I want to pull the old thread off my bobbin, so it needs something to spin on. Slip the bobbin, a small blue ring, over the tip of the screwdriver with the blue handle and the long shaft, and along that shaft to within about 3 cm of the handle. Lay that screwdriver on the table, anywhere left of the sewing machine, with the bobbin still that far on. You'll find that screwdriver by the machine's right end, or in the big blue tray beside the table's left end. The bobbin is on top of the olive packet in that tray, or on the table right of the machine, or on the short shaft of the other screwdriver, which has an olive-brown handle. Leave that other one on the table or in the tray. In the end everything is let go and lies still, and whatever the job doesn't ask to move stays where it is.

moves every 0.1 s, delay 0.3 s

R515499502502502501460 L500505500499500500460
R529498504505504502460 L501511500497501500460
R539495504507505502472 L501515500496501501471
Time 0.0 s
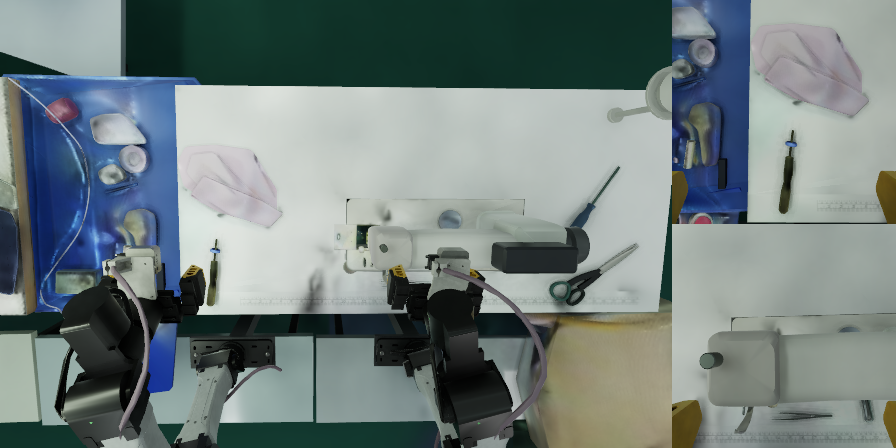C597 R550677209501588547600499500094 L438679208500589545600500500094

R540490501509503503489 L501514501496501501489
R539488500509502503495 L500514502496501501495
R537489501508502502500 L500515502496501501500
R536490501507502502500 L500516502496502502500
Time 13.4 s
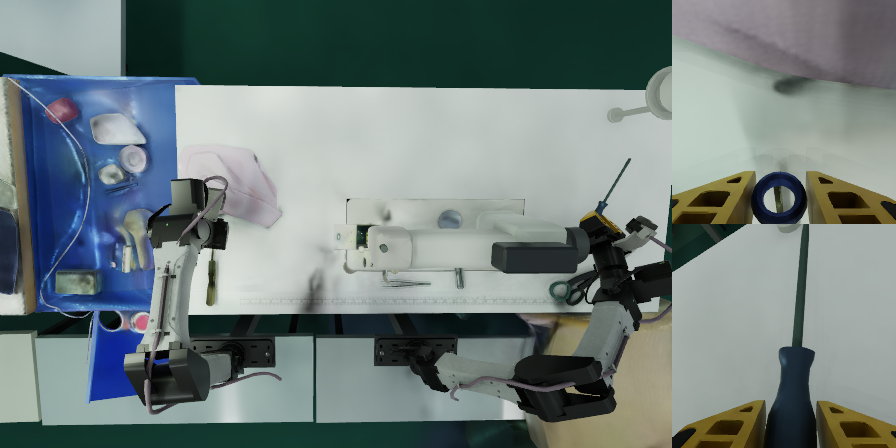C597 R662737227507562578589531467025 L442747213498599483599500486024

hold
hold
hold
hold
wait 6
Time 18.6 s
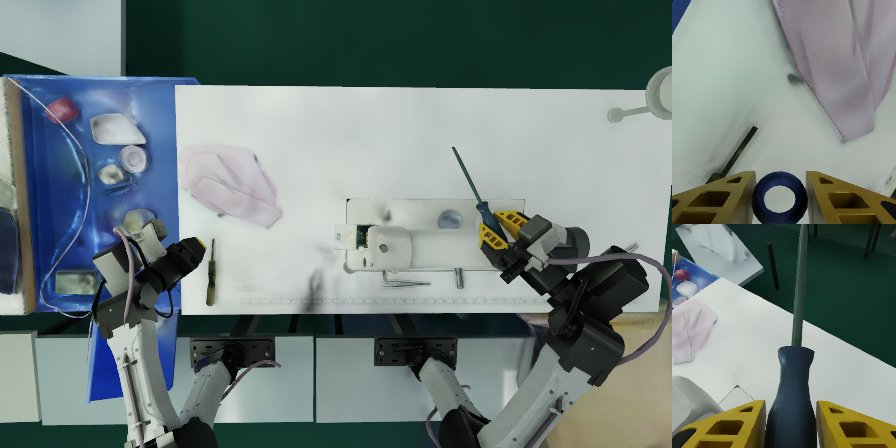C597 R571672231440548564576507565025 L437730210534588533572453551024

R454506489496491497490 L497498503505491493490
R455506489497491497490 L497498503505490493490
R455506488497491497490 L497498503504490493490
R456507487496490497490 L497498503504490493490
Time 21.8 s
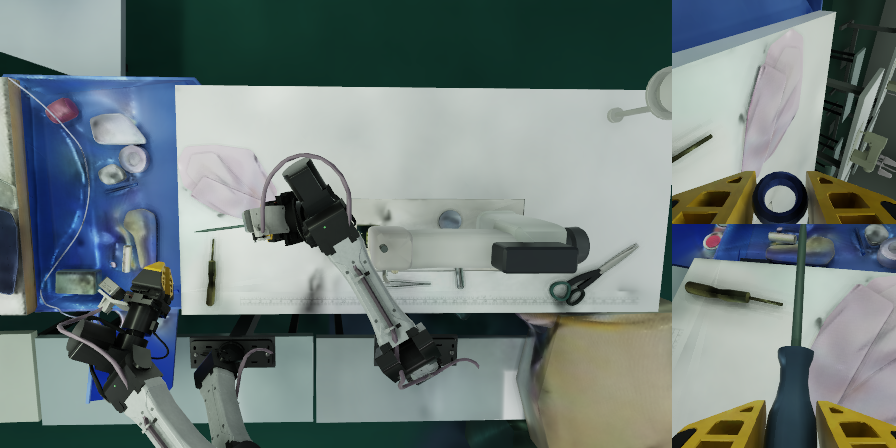C597 R472719222429566478478509597025 L422717202521556580501418557024

R487512491499494501490 L500503505501498496490
R489508492499495501490 L500503504501498497490
R489506492499495501490 L499503504
R490506492499495501490 L499502504
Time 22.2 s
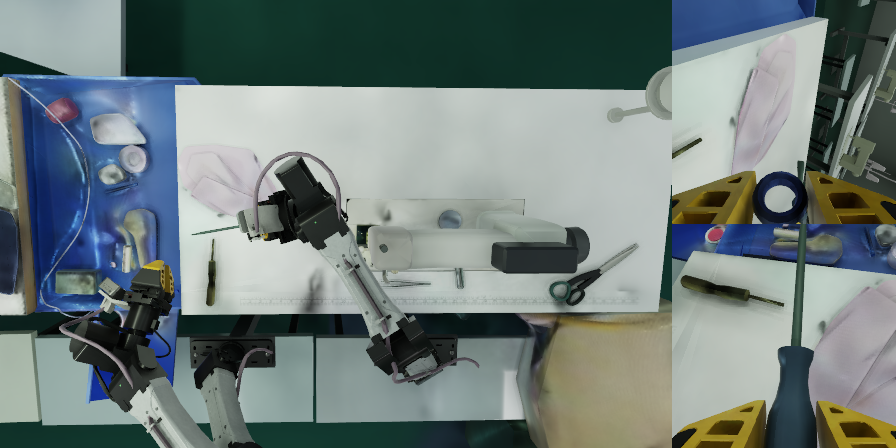C597 R469724222430566475473508596025 L422716203519553582496417555024

R490507491498495501490 L499502504500498498490
R491508490497496501490 L499503503
R493505490497496500490 L498503502
R495503490497497500490 L497503502
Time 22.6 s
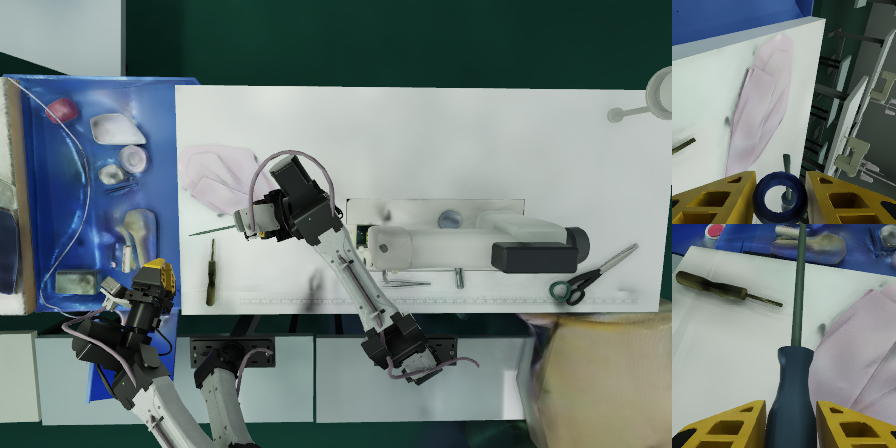C597 R467726222430566474470506595025 L423717204519552583494416554024

R495501490498497501490 L496503501
R496501490498498500490 L496503501
R496501490498498500490 L497503501
R496501490498498500490 L497503501
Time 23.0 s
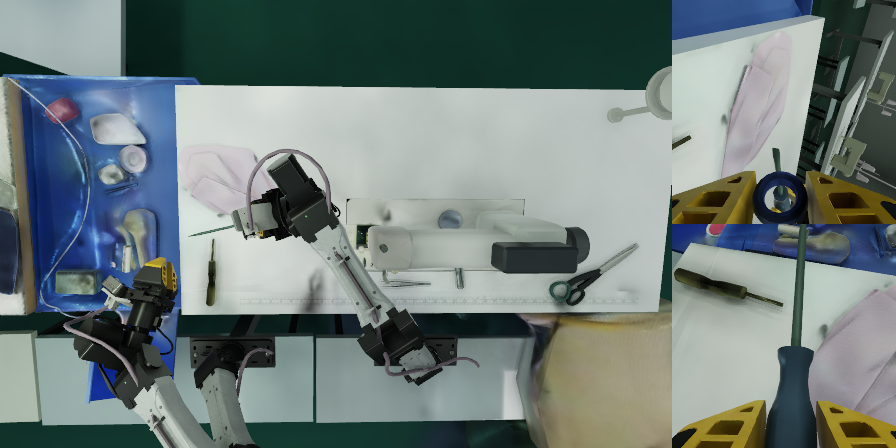C597 R466728222430566472469507595025 L423716205519552583492416554024

R497501491498498500490 L498503500
R499501494 L499502500
R501501497
R501502498
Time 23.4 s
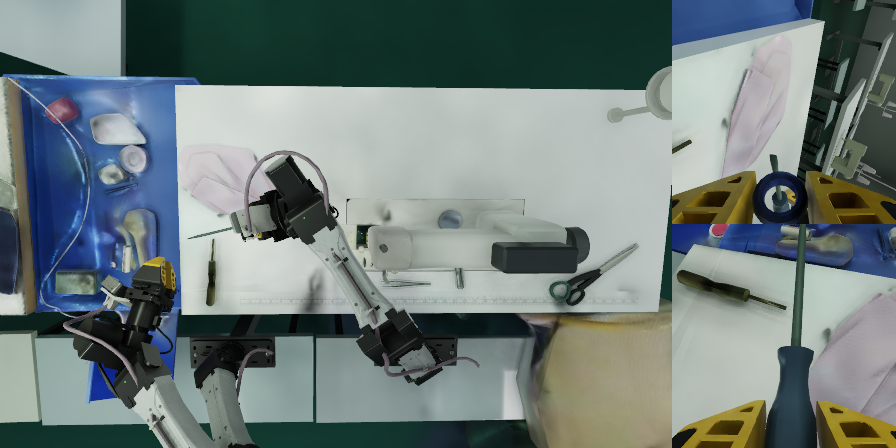C597 R465727221430566471468507594025 L422717205519552583492416554024

R501502498
R501502499
R501502499
R501502499
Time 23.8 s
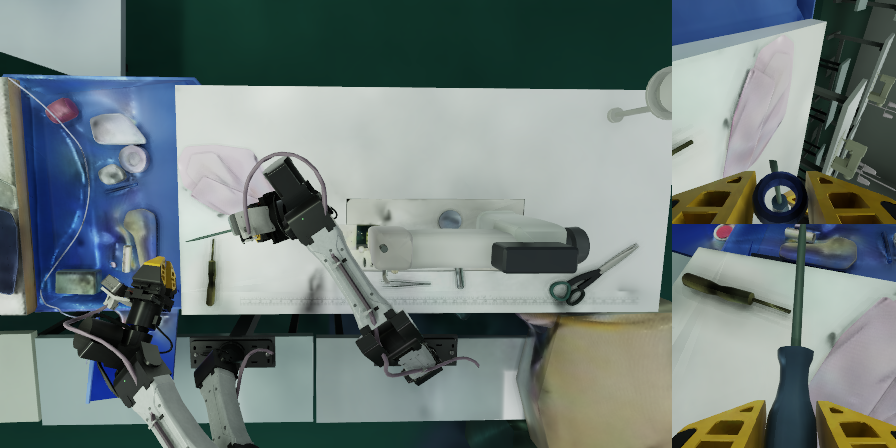C597 R465727220431566470467508594025 L422717205519552583492416554024

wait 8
L500505505
L501509510
L502515511
L503517511498499497490
L502517511498498497490
L503517511498498498490
L502513506497498497490
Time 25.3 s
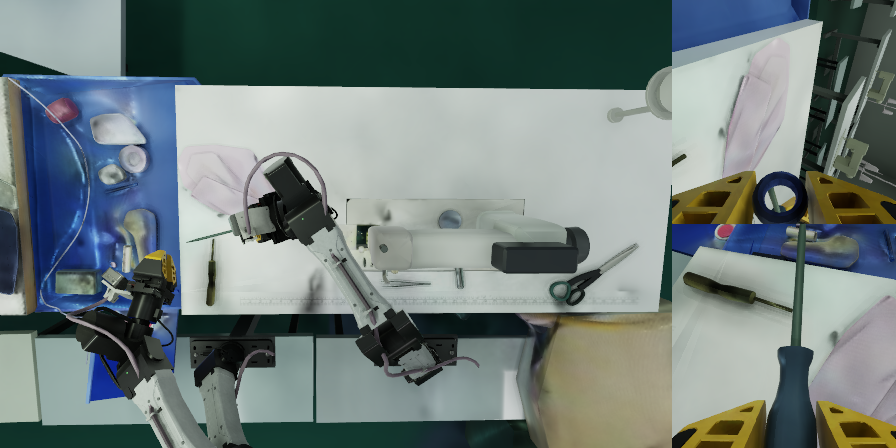C597 R465728219431566470467508594025 L422719209519551584495415552024

L505510504497498497490
L507507504498498499490
L509506504
L508505502498498498490
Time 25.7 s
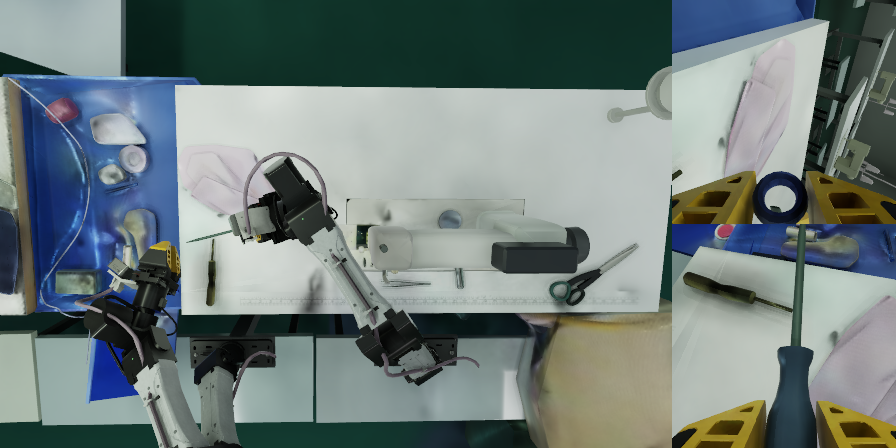C597 R465728219431566470467508594025 L423724212519551584494415553024

L507503502499497499490
L507501502
L507500501
L505499501
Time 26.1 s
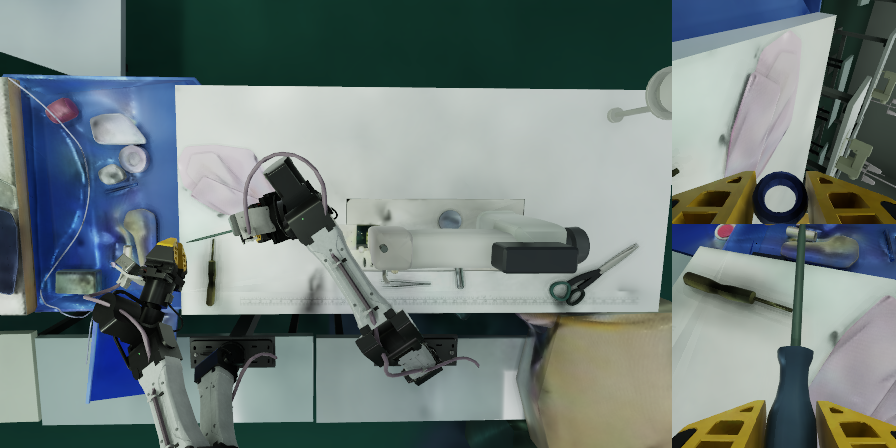C597 R465728219431566470467508594025 L426726214520552583493416554024

L502498500
hold
hold
hold
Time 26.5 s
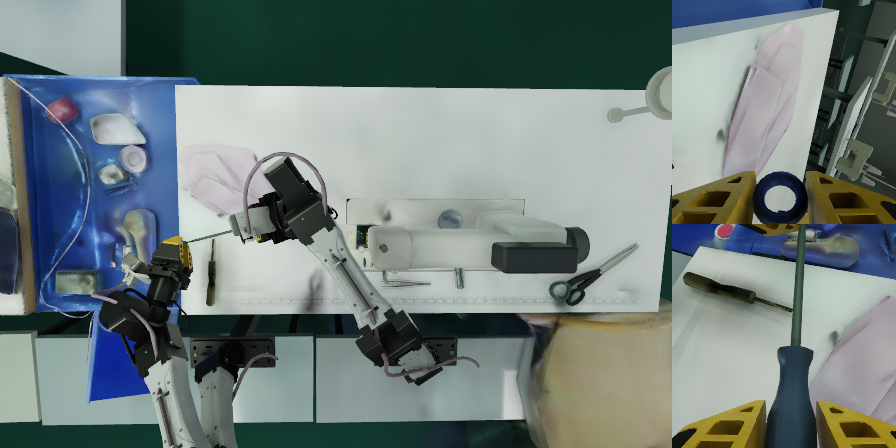C597 R465728219431566470467508594025 L429726214519552583493416554024

hold
hold
hold
hold
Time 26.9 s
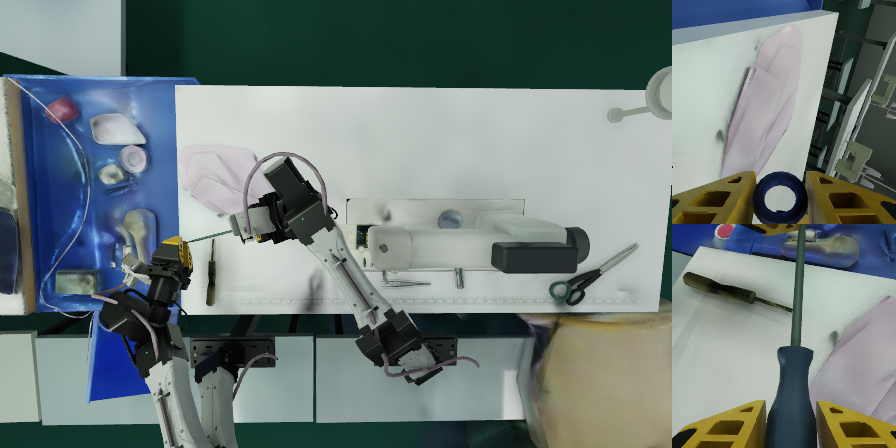C597 R465728219431566470467508594025 L429726214518552583492416554024

hold
L502501500500501499490
L504501500499502498490
L506501500499503499490
L509500502500504499490
L508499503500504500490
L509499503500504500490
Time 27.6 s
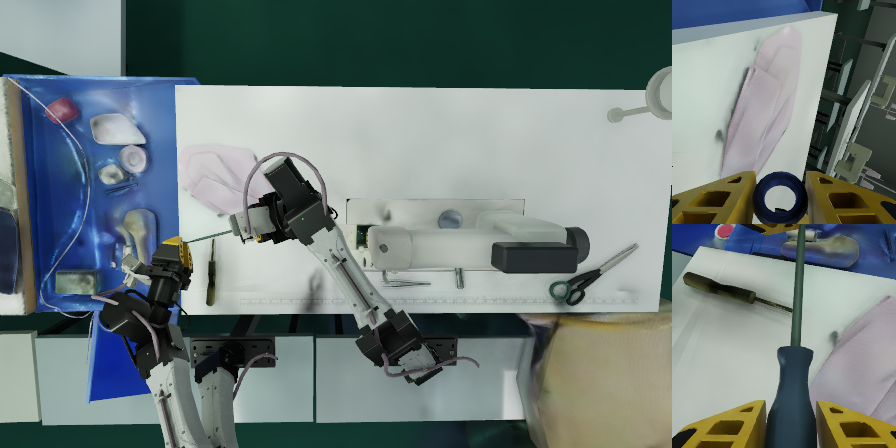C597 R465728219431566470467508594025 L429726214518553583492417555024

L509499503500504500490
L508499503500503500490
L507499503500503500490
L507500502500503501490
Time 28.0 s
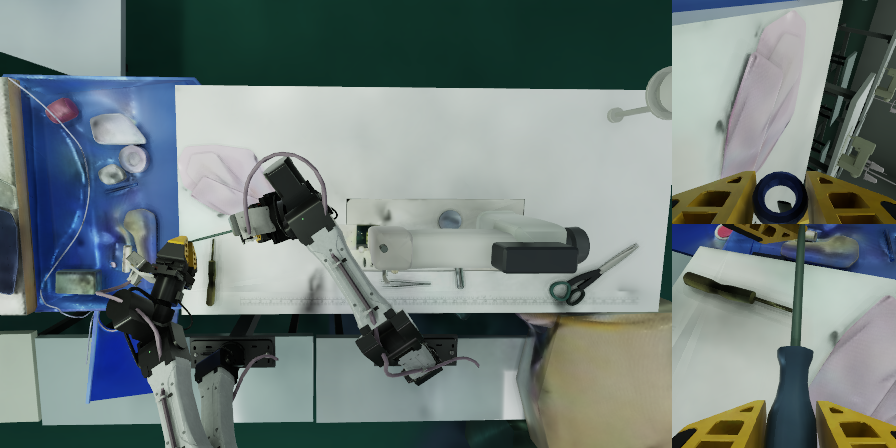C597 R465728219431566470467508594025 L432726215521553582494417555024

L506500502
L506500503
L506500503
L507500503
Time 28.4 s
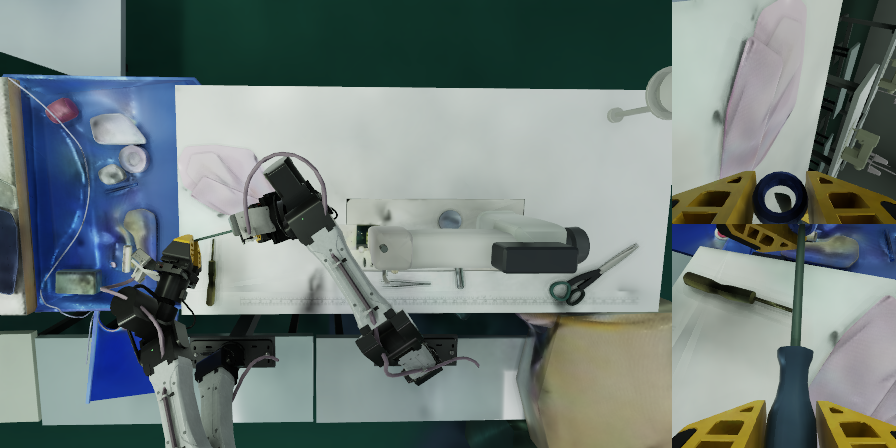C597 R465728219431566470467508594025 L435726215524553581496417555024

L506500502
L505500502500498499490
L505500503
L506500503
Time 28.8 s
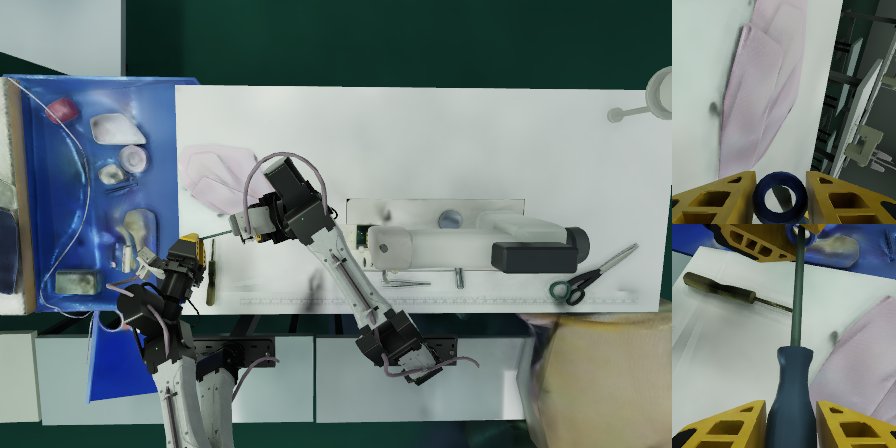C597 R465728219431566470467508594025 L438727216525553581497417556024

L505500503
L505500503500497500490
L505500503500497500490
L505500503500497500490
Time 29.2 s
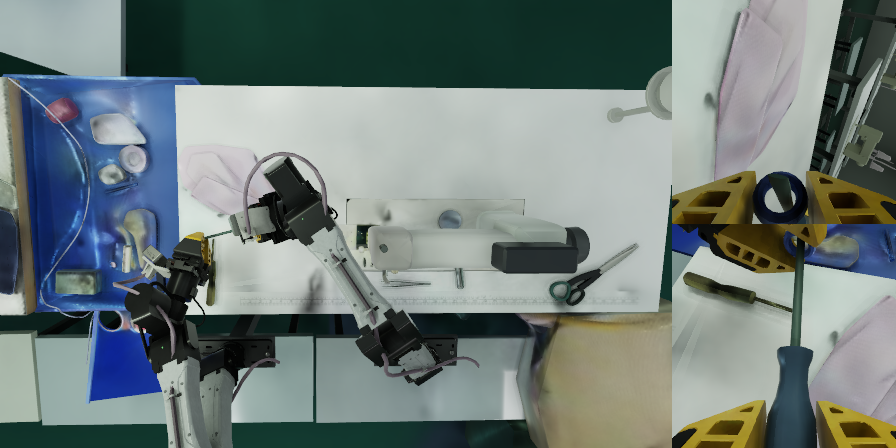C597 R465728219431566470467508594025 L441727216525553581497417556024

L504500503500497500490
L504500503
L505500503
L505500503500497500490
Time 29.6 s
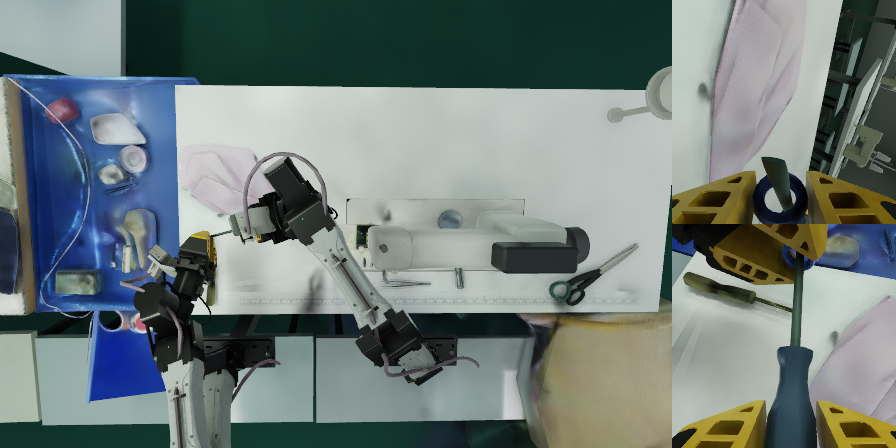C597 R465728219431566470467508594025 L443727217525553581496417556024

L504501503500497500490
L504501503500497500490
L504501503500497500490
L505501503500497500490
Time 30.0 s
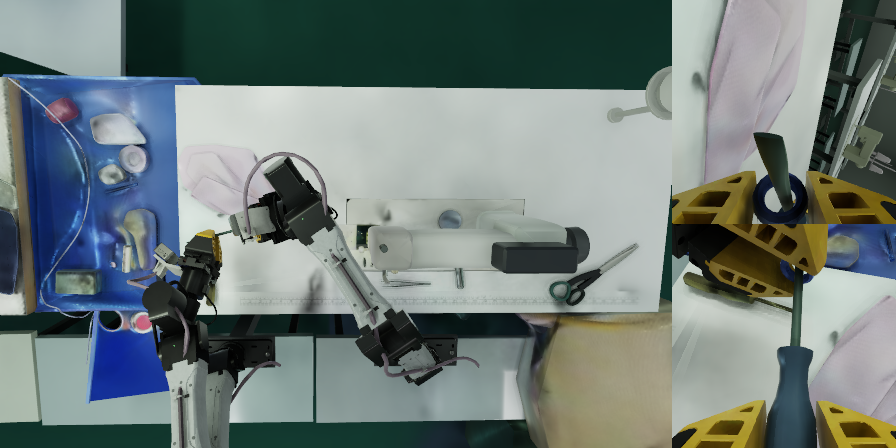C597 R465728219431566470467508594025 L446727218524553581496417556024

L504500503500497500490
L503502502499497500490
L503505502499497500490
L503507502498497500490
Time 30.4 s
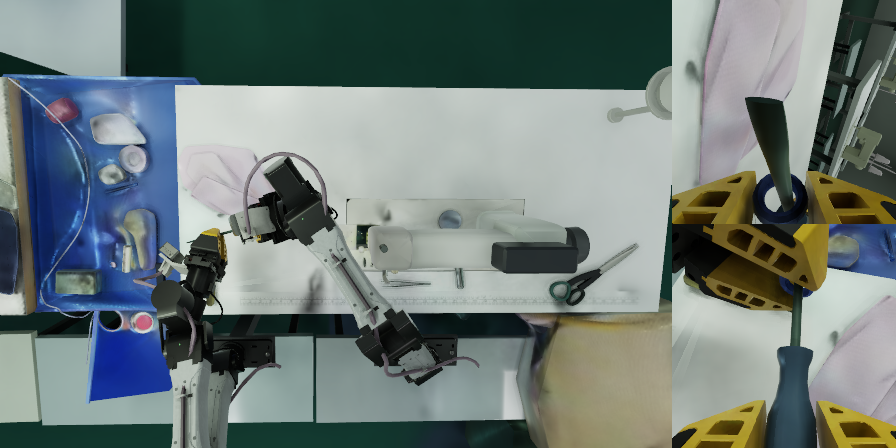C597 R465728219431566470467508594025 L449727218523553581495417556024

L503509501497498499490
L503510501496498499490
L502511501496498499490
R500498500 L504509501497498500490
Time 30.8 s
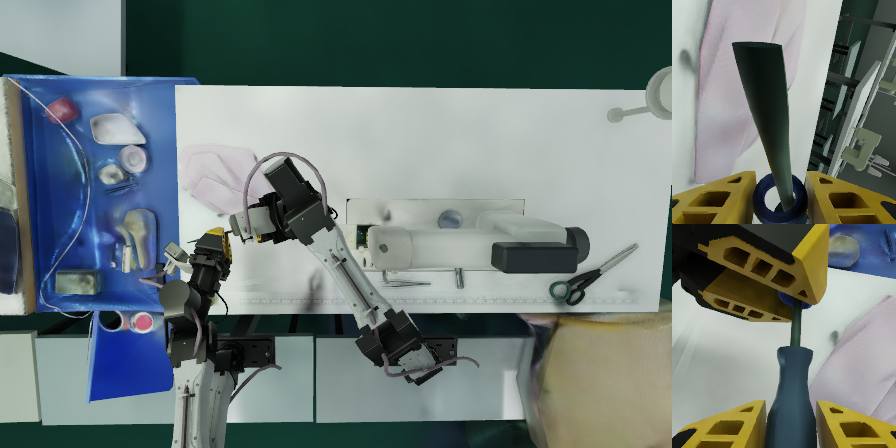C597 R465728219431566470467508594025 L451727219522553582494417555024

R499497500 L505508501498498500490
R499497500 L506508501498498500490
R499497500 L504508501497497500490
R499497500 L504508501497497500490
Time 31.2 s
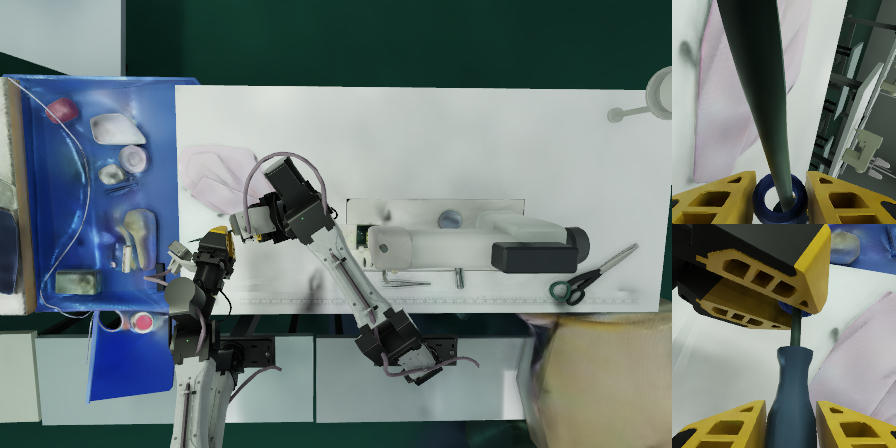C597 R465729219431566470467509594025 L453728220522554581494418556024

R499497500 L505508502497497500490
R499497500 L506508502497497500490
R499497500 L505508502497497500490
R499497500 L501505501498498500490
